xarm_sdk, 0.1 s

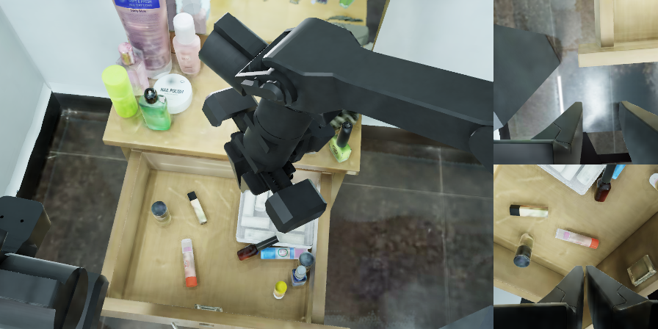R 186 -22 72, -16 24 -96, -78 -62 -3, 2. L 11 187 99, 14 1 -99, -5 -100 -2, 22. Camera -75 -60 684, 43 6 -90, 14 -99 0
right.set_servo_cartesian([185.8, -21.9, 71.7, -178.3, 16.7, -51.2])
right.set_gripper_position(18)
left.set_servo_cartesian([11.3, 187.1, 99.2, -179.0, -7.8, -3.3])
left.set_gripper_position(214)

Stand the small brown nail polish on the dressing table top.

right.set_servo_cartesian([182.3, -30.9, 79.3, -178.2, 16.1, -51.1])
right.set_gripper_position(28)
left.set_servo_cartesian([14.9, 181.3, 99.1, -178.8, -7.8, -4.4])
left.set_gripper_position(218)
